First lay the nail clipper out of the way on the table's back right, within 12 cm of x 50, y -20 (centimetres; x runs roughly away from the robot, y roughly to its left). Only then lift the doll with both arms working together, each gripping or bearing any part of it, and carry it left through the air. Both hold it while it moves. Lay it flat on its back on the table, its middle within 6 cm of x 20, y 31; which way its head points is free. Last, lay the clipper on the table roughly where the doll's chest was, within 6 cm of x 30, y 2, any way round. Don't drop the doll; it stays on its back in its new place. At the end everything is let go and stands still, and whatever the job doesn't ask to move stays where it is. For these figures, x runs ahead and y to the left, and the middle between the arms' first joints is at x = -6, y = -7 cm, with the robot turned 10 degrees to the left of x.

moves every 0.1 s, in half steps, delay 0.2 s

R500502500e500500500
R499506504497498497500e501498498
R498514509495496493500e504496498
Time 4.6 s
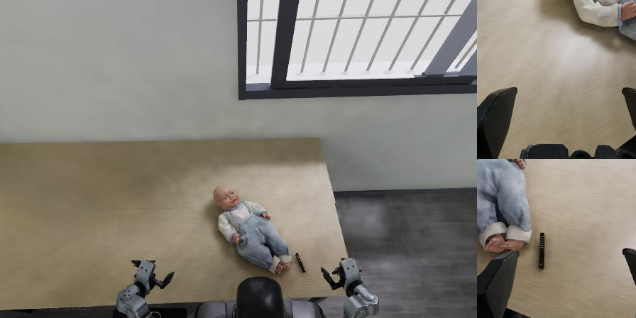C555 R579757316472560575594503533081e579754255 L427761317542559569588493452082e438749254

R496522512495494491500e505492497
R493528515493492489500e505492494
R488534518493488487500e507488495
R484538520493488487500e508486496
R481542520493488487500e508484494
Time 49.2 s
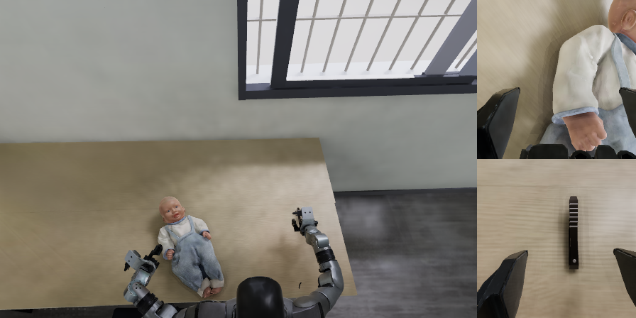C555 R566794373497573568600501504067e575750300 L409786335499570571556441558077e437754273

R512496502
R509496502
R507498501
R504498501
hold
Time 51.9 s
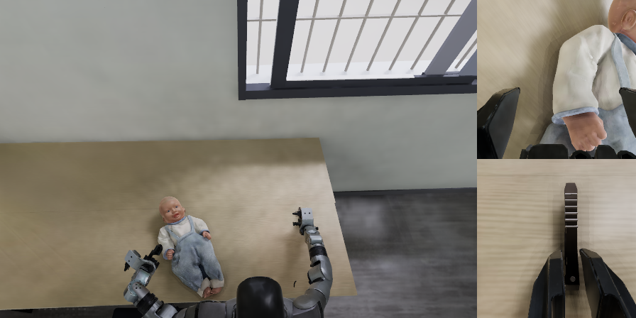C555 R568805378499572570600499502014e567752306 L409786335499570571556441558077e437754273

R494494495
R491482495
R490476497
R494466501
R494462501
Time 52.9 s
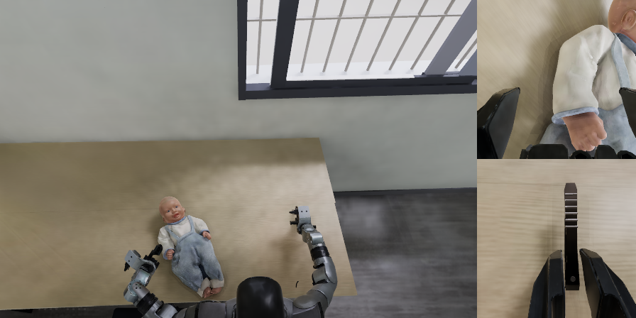C555 R563799376498574568600499505014e571751304 L409786335499570571556441558077e437754273

R509492505
R507492503
R507492503
R505494504
R503496503
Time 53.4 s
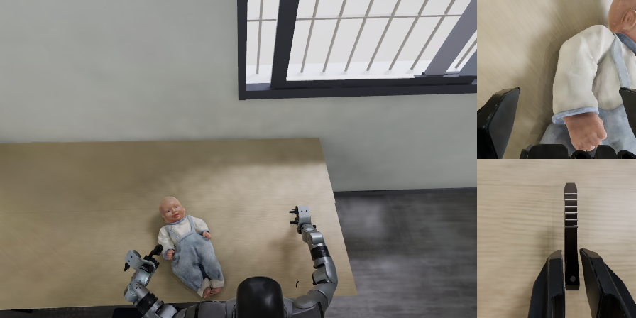C555 R564798376498573568600499504014e571751304 L409786335499570571556441558077e437754273

R503498503
hold
hold
hold
hold
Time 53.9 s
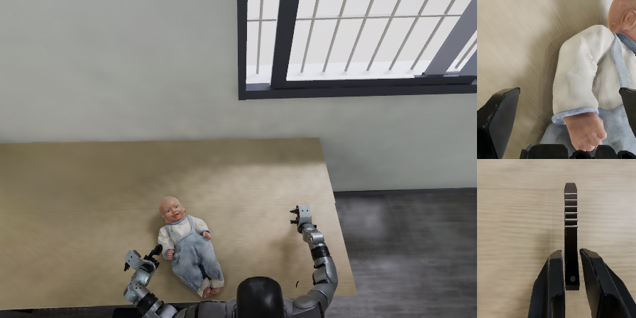C555 R564797377498573569600499503014e571751304 L409786335499570571556441558077e437754273

R488498496
R477498494
R466498491
R465502492
R465502489
R464502491
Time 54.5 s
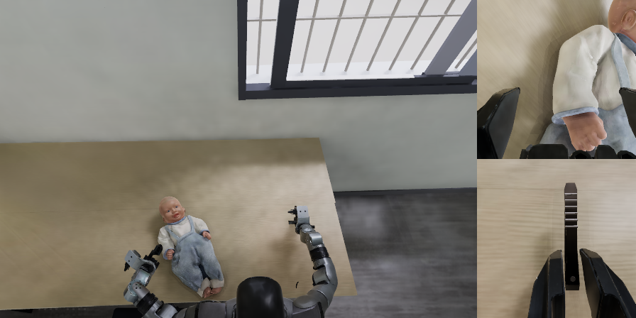C555 R560797375499572569600499503014e570752303 L409786335499570571556441558077e437754273

R460500488500500500490
R460500488
R460500488500500503490
R462500490
R462502490499500502490
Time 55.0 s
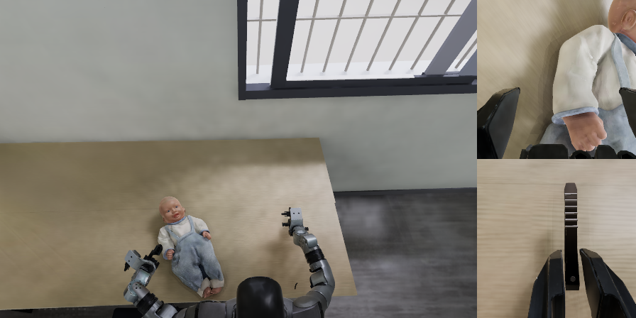C555 R554797374500572569600498502014e569755302 L409786335499570571556441558077e437754273

R462502490
R460502488
R462502487500500500490
R460500488
R460500488
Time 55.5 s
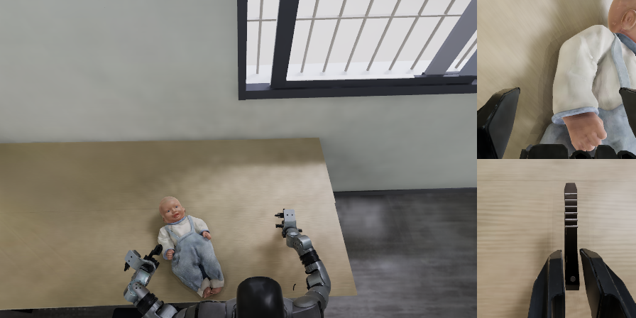C555 R547797372500572569600498501014e566757301 L409786335499570571556441558077e437754273

R460500488499500502490
R460502486
R462504487
R463502488
R462502487
